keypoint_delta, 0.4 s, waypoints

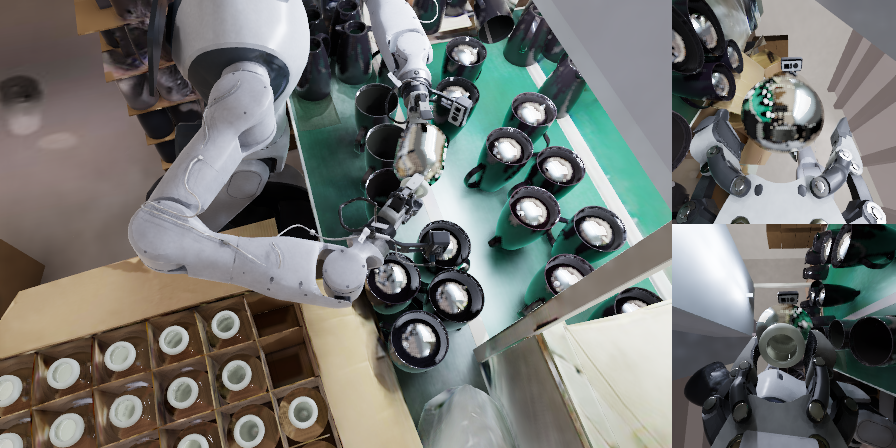R 165 742 457, 61 1 79, 0 100 -1, 62. L 190 746 573, 3 0 -100, -1 -100 0, 120. Camera 1147, 0 89 45, 100 0 0

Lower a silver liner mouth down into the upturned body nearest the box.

R500500500500540499500459500 L497500485501540501499458499
